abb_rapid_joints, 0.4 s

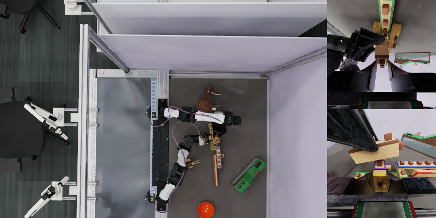R joints 67 138 77 64 62 -3, 349 134 76, 100 8 0, 8 -100 0, 31. L joints -6 118 107 -86 29 -100, 368 156 149, -17 -47 -86, 97 5 -22, 31. Camera 56 289 2009, -3 2 -100, 100 1 -3
T_ROB_R: MoveAbsJ [67.4,137.9,76.8,63.8,62.4,-2.8], vmax, fine, tool0;
T_ROB_R: g_MoveTo 31.0;
T_ROB_L: MoveAbsJ [-6.2,118.5,107.1,-86.1,29.2,-99.5], vmax, fine, tool0;
T_ROB_L: g_MoveTo 31.1;

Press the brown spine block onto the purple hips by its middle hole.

T_ROB_R: g_MoveTo 0.0;
T_ROB_L: MoveAbsJ [-6.2,118.6,105.2,-84.2,29.2,-99.5], vmax, fine, tool0;
T_ROB_L: g_MoveTo 0.0;
